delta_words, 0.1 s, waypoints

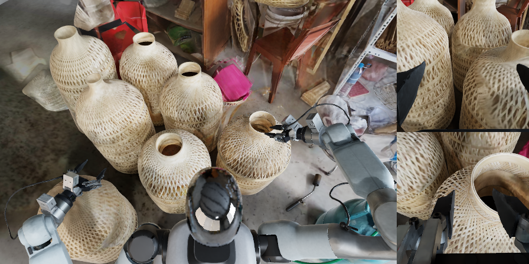R 308 893 564, -58 64 50, 64 -1 77, 41. L -427 889 401, 35 26 90, 93 0 -36, 92. Camera 1614, -1 85 53, 100 1 0

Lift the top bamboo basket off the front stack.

R left 10 down 9 away 11 tipaway 0 open 1
